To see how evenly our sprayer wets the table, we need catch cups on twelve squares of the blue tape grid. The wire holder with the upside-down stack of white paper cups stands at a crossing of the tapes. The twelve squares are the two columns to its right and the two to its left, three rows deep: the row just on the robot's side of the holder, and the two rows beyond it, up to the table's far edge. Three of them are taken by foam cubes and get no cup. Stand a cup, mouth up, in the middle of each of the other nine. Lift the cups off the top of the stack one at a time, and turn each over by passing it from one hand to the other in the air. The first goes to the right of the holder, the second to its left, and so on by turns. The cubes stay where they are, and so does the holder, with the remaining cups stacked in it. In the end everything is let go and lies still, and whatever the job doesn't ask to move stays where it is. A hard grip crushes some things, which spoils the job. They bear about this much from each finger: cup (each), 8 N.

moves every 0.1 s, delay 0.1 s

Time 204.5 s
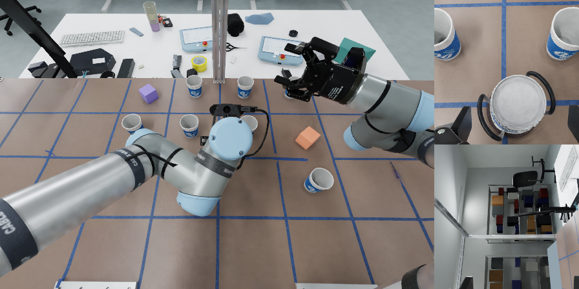C560 R537574352413500550500600500087 L508640333501587550600500498088

L499521508
L499511504
L499506501
L499503500
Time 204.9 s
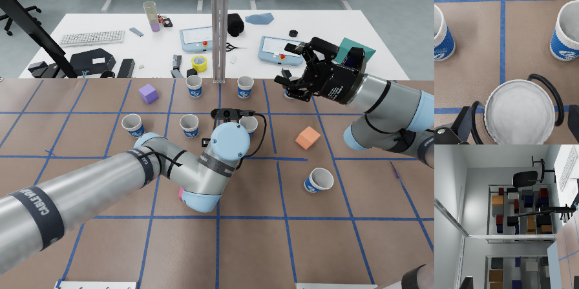C560 R537574352413500550500600500087 L509646335501587550600500498088

hold
hold
hold
hold
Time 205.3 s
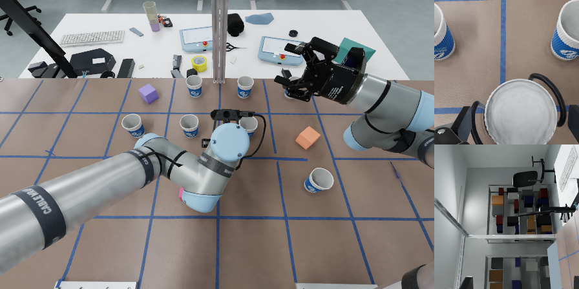C560 R537574352413500550500600500087 L508647335500587550600501498088

L500500500500500500474
L500500500500500500474
L500500500500500500474
hold
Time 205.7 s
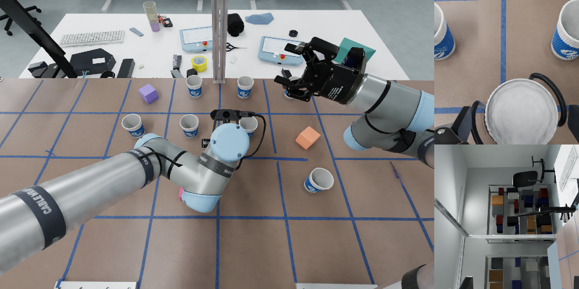C560 R537574352413500550500600500087 L508647335500587550600501498081

L500500500500500500487
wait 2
L500501500
L500502500
L500503500
L500504500
L500504500
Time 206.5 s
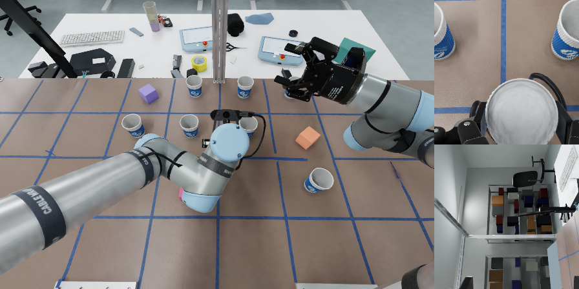C560 R537574352413500550500600500087 L508647335500587550600500498062

L500505500
L500505500
L500505500
L500504500
